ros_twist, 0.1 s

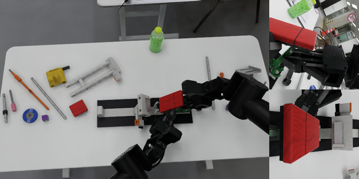R 481 -194 84, 1 52 -86, 100 -2 0, 14. L 454 -140 92, 84 -48 -24, -54 -77 -34, 0. Camera 154 25 1107, 37 -2 -93, -6 -100 0

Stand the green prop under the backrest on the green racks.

right_twist: {linear: {x: 0.000, y: 0.000, z: 0.000}, angular: {x: 0.00, y: 0.00, z: 0.00}}
right_gripper: {position: 0.000}
left_twist: {linear: {x: 0.000, y: 0.000, z: 0.000}, angular: {x: 0.00, y: 0.00, z: 0.00}}
left_gripper: {position: 0.000}
